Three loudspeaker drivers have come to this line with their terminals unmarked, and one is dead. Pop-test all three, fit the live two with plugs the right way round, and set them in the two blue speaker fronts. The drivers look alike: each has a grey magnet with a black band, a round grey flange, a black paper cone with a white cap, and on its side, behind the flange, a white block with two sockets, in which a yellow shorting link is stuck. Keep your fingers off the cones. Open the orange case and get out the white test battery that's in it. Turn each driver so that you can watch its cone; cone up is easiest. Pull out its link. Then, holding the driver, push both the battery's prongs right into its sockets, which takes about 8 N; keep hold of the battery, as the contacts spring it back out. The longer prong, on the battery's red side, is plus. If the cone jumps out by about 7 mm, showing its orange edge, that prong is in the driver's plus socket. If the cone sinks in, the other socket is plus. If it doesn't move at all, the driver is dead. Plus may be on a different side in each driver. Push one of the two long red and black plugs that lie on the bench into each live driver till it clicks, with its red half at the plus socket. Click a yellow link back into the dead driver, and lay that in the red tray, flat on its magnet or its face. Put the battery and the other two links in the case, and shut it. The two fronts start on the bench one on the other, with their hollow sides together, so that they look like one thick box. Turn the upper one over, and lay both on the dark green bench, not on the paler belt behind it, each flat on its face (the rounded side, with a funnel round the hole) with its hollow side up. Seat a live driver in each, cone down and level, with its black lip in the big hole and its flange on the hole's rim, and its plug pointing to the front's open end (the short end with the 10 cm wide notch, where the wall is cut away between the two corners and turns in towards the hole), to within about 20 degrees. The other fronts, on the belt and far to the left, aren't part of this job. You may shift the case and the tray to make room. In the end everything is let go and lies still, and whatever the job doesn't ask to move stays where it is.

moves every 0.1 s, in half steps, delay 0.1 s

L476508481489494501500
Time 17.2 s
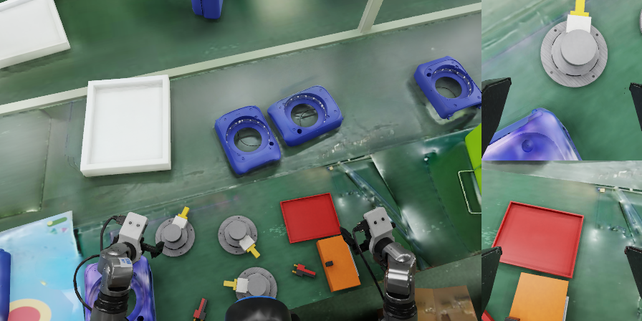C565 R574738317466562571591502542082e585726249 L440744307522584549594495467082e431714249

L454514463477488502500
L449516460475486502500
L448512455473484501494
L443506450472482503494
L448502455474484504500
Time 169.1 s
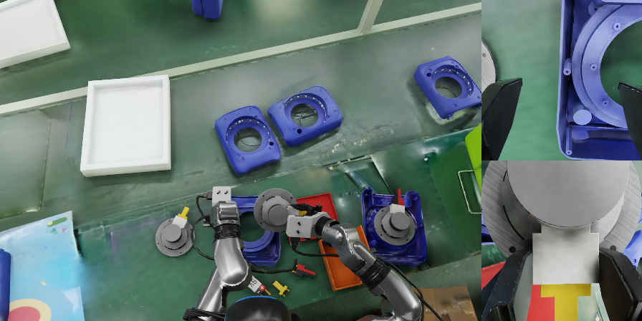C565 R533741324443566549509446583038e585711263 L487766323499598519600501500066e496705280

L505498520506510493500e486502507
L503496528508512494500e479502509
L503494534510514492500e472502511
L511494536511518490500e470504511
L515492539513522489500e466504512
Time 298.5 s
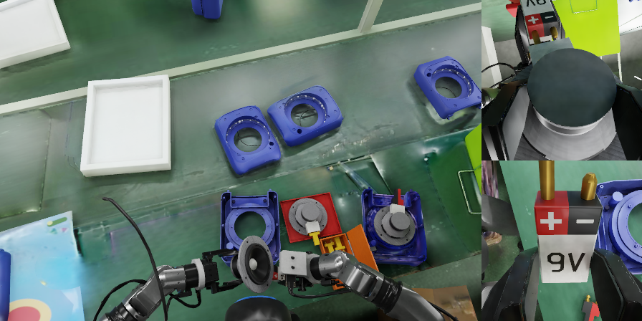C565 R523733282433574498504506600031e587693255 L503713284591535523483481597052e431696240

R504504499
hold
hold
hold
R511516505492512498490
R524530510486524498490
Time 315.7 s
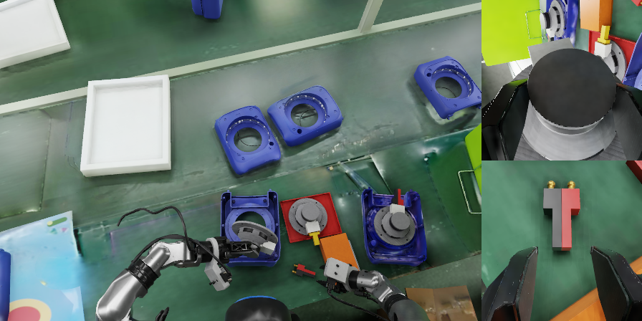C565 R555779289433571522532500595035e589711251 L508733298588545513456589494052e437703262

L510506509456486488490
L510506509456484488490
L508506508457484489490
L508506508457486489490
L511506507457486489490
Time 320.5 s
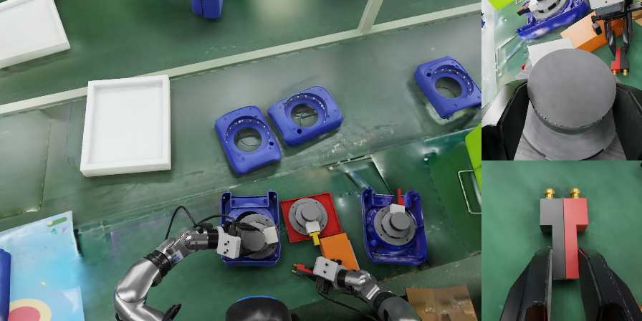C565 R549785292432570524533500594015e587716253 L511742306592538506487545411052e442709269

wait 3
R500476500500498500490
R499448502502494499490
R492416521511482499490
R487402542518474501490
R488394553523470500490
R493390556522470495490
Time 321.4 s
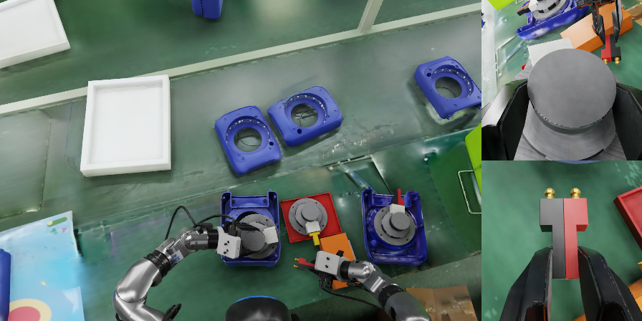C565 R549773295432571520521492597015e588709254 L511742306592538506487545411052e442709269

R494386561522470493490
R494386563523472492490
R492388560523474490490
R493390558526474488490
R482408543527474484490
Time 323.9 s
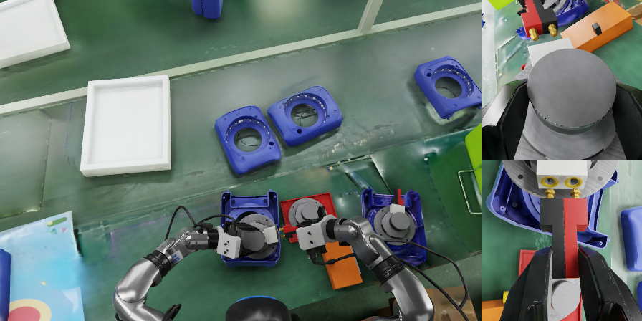C565 R537738311439577519477460588015e585699261 L511742306592538506488545411052e442709269

hold
R496504501
R492510500499498502490
R489514501
R494512500
R498510499
R501508498
R501508498
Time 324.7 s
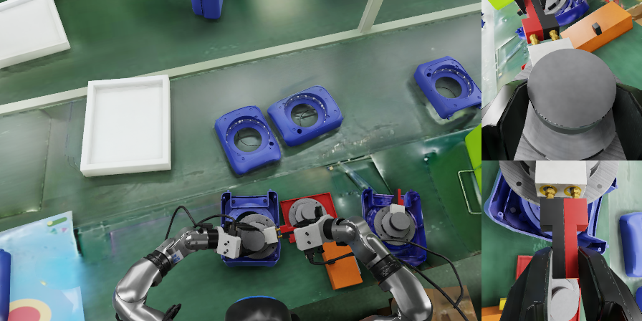C565 R535739312438576519476459588015e585699262 L511742306592538506488545411052e442709269

R501508498
R502508499
R502506501
hold
hold
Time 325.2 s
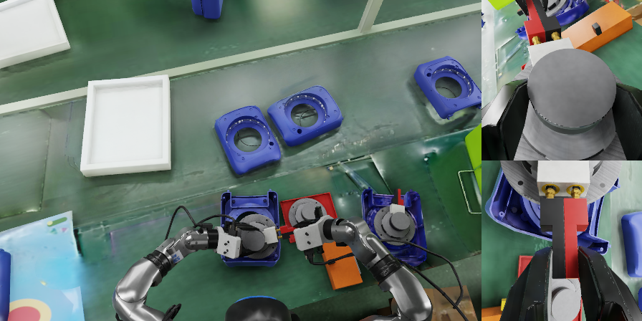C565 R535740311438576518476460588015e585700262 L511742306592538506488545411052e442709269

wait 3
R500500500498498499490
R498502501
R492502500
R484500498
R480500497502496501490 L504496499
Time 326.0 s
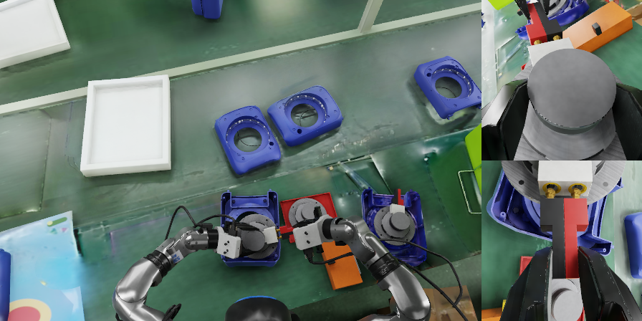C565 R534741312438577517476461589015e585700263 L511742306592538506488545411052e442709269

R477500494501494502490 L507492498501502498490
R479500492499494502490 L509488496
R477498492499494504490 L511484497503504495490
R478498490499494504490 L513482497504504493490
R485496494 L511484499504504493490
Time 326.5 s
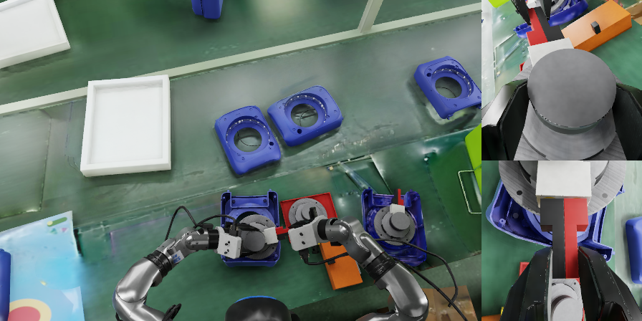C565 R532741311438577516475461589015e584701264 L511743306592539506487544411052e442709269

R486496492501494502490 L511484497504504493490
R491496494501496502490 L507488498503504497490
R499496498502496501490 L503492497502502499490
R502496501500498500490 L501496498
R504496501 L500496500500500500490
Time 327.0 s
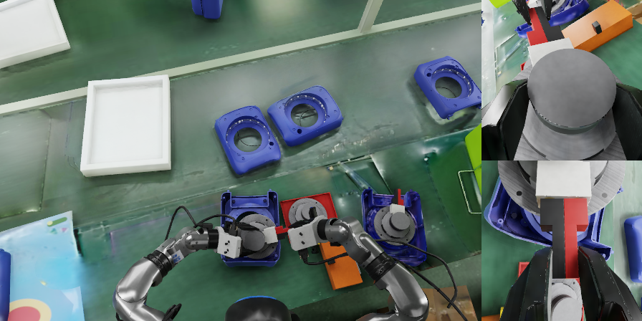C565 R532741311438577517475460588015e584701264 L511743306592538506488544411052e442709269

L500498500
hold
hold
hold
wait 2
R500500500502500501520
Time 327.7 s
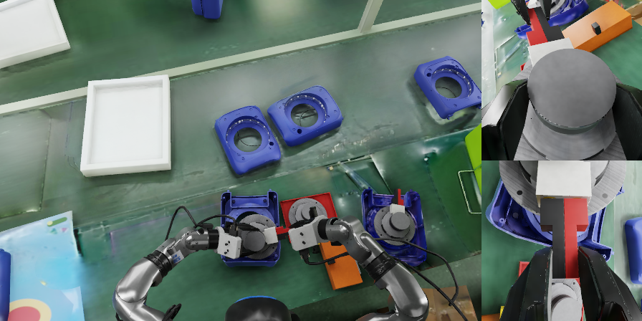C565 R532741311438577516474461588015e584701264 L511743306592538506487544411052e442709269

R500500500502500501520
R500500500500500500516
hold
hold
hold
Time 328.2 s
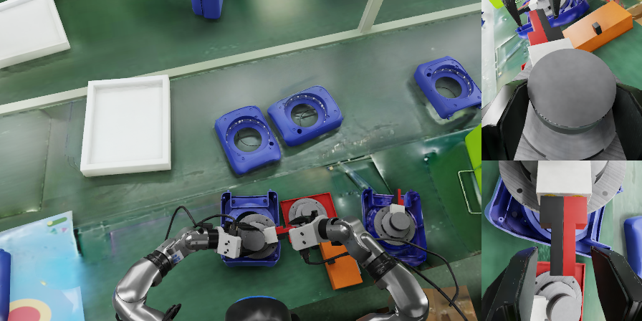C565 R532741311438577517475460588034e585701264 L511742306592538506488544411052e442709269

hold
R516478494
R536454489
R530454489
R540466496
R556474498
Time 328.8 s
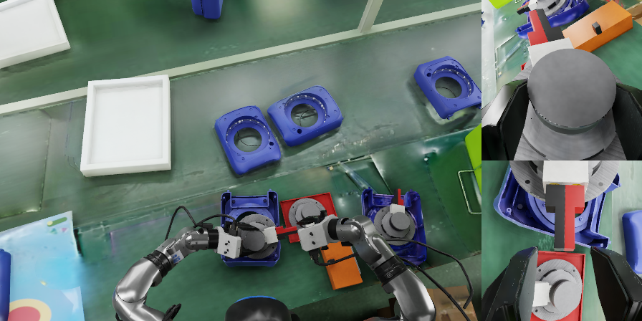C565 R538736310439578516474461588034e586697260 L511742306592538506488544411052e442709269

R566476501
R539484500 L499504510495486497490
R514492502 L497508518489472495490
R504496501 L497512526485460494490
R504496501 L497516526483458495490
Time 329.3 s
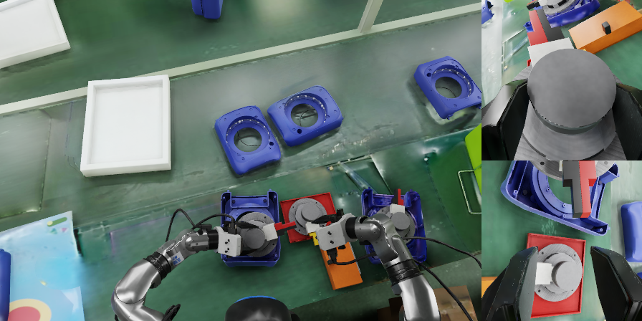C565 R546733310438577516474461588034e587696257 L511743308592536517501540409052e441709268

R502496501 L497516528483458495490
L495514528483456495490
L494514530483456495490
L495514528483458495490
L496514530483458493490
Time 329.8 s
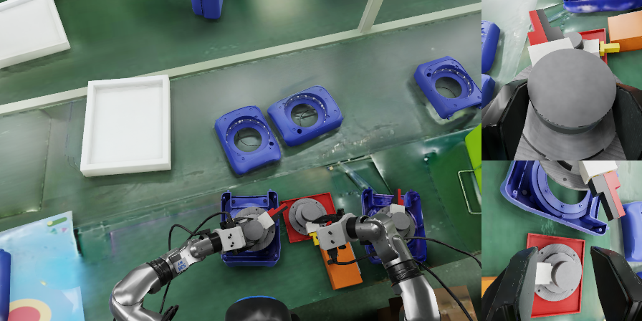C565 R546732310438577516474461588034e587695257 L510745314584537539530529409052e441709268

L499510529485458494490
L499510529485458494490
L497512526485458494490
L498512524485460494490
L498512524485460494490
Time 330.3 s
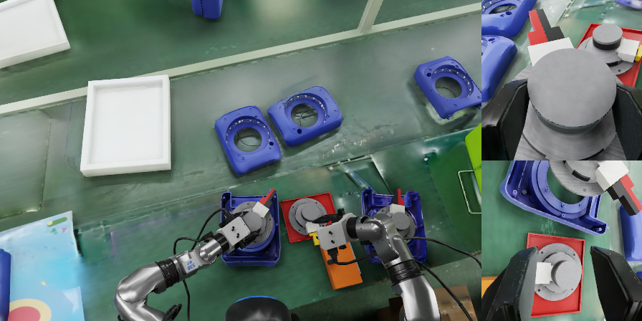C565 R546732310438577516474461588034e587695257 L509748321568540562562515423052e443711270

L498514522485458494490
L497516520485458494490
L495516517485458494490
L495516517487458494490
L494518515487458494490
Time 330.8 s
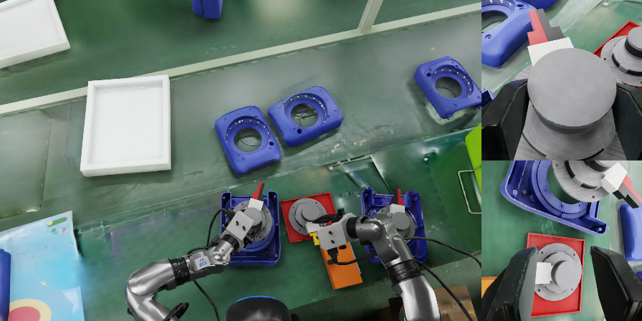C565 R546732310438577516474461588034e587695257 L508752325549546574582504443052e447714273

L494520513487458494490
L496520509493470496490
L498518508499484498490
L497516505502492501490
L501512504
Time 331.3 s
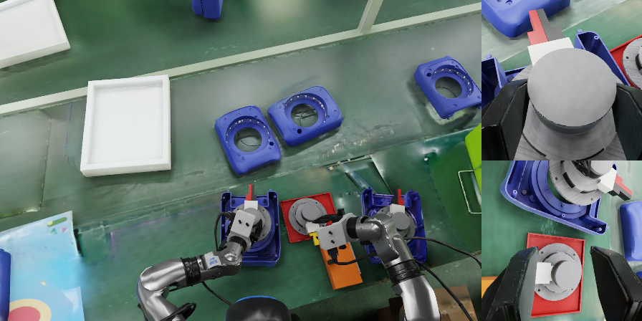C565 R546732310438577516474461588034e587695257 L507758326532552579593498463052e452720276

L503512503
L503514503502500501490
L504514501
L504508501
L506502500
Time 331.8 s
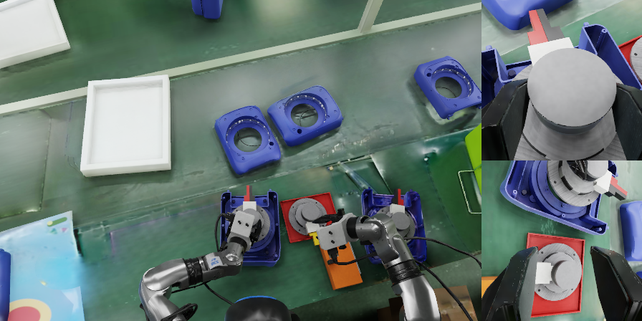C565 R546732310438577516474461588034e587695257 L506761327530553579594498466052e453722275

L506498500e503512497
L506498500e501512496
L506494502
L507492504506502500490
L506496502
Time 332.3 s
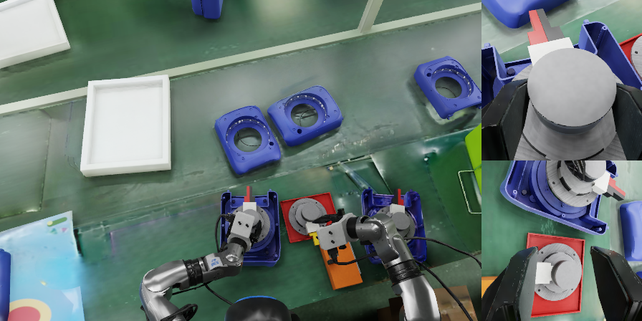C565 R546732310438577516474461588034e587695257 L507762327531552579594498465052e453723275

L504496501
hold
hold
hold
hold
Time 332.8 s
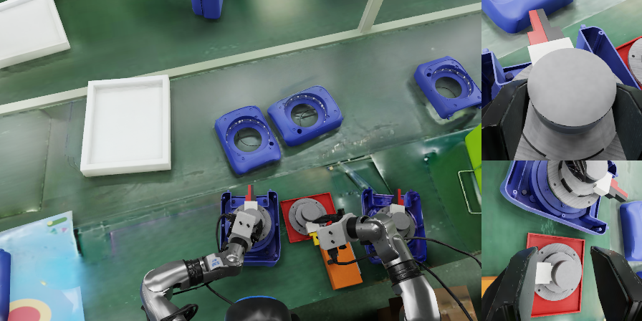C565 R546732310438577516474461588034e587695257 L507761327531551580593498465052e453723275

L499512496502500501490
L498520493504500501490
L495520495506498500490
L497514497
L498512499
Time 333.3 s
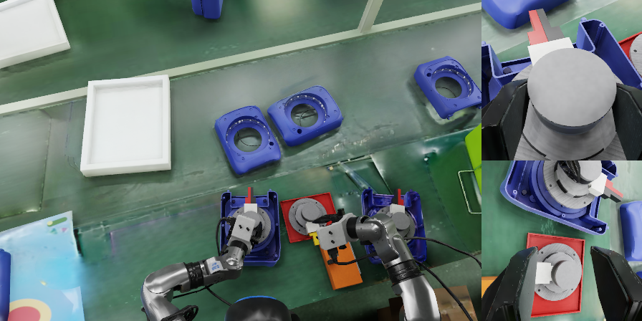C565 R546732310438577516474461588034e587695257 L507764326531550581594499465052e453726274

L498514499
L496516499
L498516499
L501516498
L501514498
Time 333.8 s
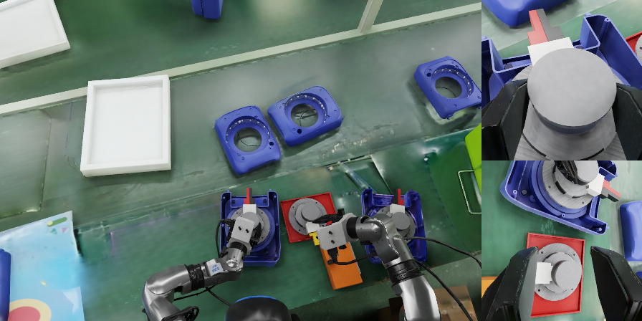C565 R546732310438577516474461588034e587695257 L507766326530549582594499466052e453727273

L501508498
L501504498
hold
hold
hold
hold
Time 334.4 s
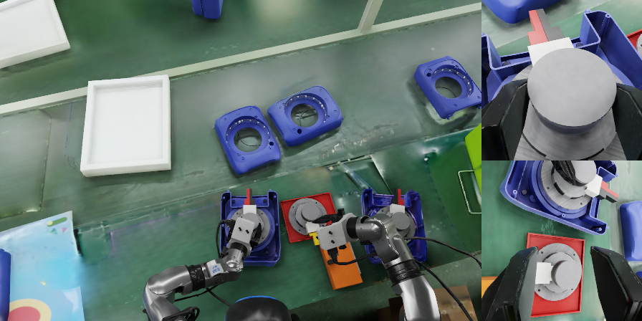C565 R546732310438577516474461588034e587695257 L507767326530549582594499466052e454728273

hold
hold
hold
L500500500500500500517
L500500500500500500517
L500500500500500500514
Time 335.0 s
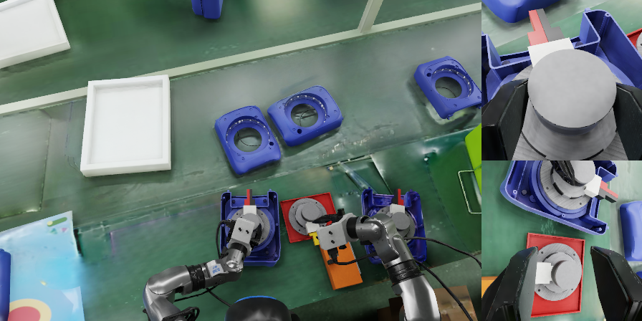C565 R546732310438577516474461588034e587695257 L507767326530548582594499466060e454728273

hold
hold
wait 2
L492486481
L487470463
L483448446
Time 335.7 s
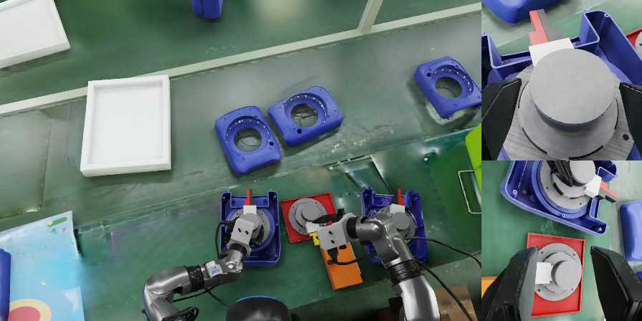C565 R546732310438577516474461588034e587695257 L505765323530548582594500466067e452726273

L486436436
L497420439
L509414442
L510444461
L501480480
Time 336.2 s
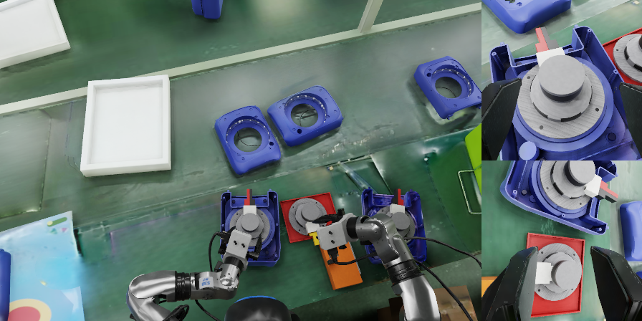C565 R546732310438577516474461588034e587695257 L505749312532547582593499464067e446720271

L495500495
L496502499
L496502499
L496502501
hold
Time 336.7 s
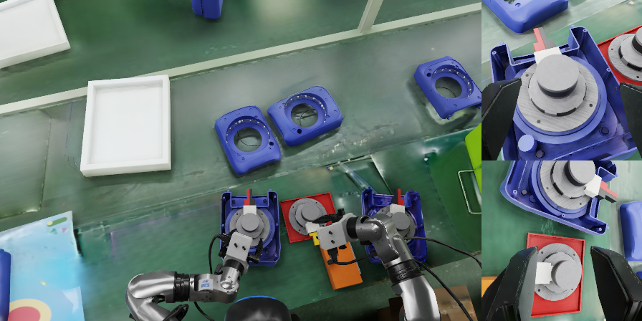C565 R546732310438577516474461588034e587696257 L505749311531548582594499465067e446719271

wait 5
R506516510497514505500
R509530519493528513500
R513540528489538518500
R515542531489540520500
R516540533489540520508
